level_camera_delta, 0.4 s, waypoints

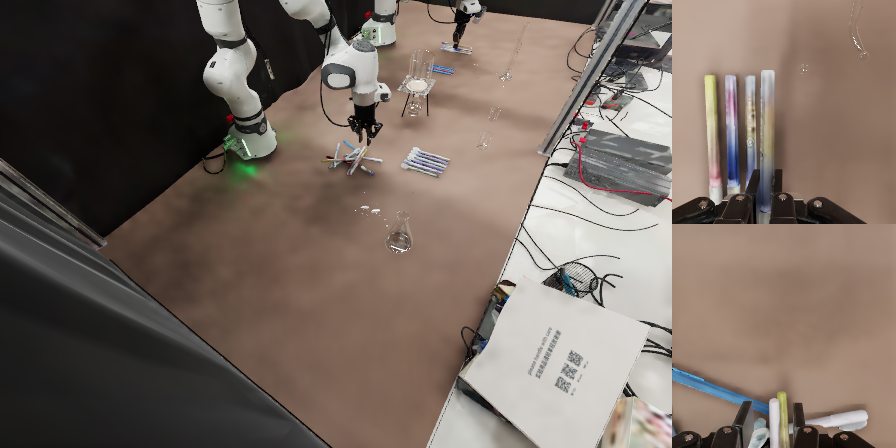R 50 777 963, 0 100 0, 86 0 -51, 32. L 572 797 1707, 0 100 0, -52 0 -85, 11. Camera 840, -7 81 59, 100 8 0

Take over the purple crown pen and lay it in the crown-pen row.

R498517500500500500501 L500500499500500500489
